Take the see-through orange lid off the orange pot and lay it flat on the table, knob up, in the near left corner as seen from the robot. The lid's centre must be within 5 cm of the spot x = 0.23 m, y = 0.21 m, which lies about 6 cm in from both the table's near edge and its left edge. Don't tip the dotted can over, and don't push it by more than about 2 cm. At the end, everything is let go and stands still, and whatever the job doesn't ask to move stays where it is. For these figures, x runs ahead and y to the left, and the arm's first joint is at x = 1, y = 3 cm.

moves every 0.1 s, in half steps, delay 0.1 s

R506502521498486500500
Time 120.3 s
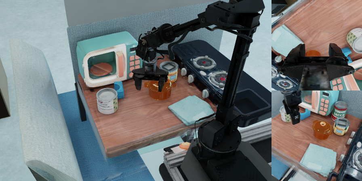C538 R513634418507599510402505517052

R517510538492474499500
R528510574490454500500
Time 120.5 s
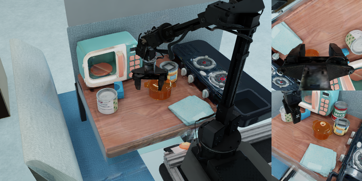C538 R513633420506599511400505507052

R541516602486444501500
R547522611486444501500
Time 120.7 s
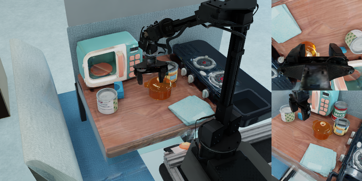C538 R513633425504599512401506490052

R548528605484444501500
R538544564484456501500
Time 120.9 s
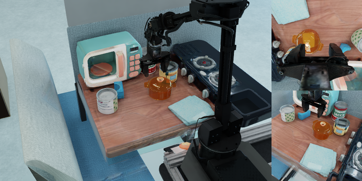C538 R517633437503599510406506467052

R531560527486468501500
R518554497490484500500
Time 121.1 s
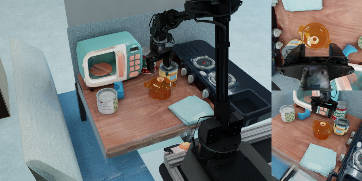C538 R521637446502600506416505447052

R508538488492498501500
R504524489494502501500
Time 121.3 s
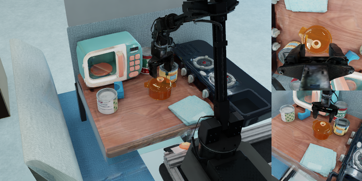C538 R523640446503600504418504442052

R504518487494502501500
R504516487494502501500
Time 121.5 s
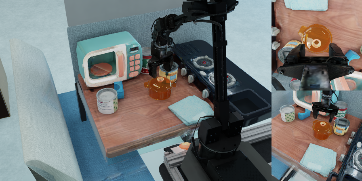C538 R522641447502600505419504442052

R504514489494502501500
R502514489494502501500
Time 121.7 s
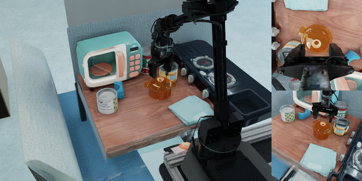C538 R522641446502600505419504442052

R504514489494502501500
R504510491
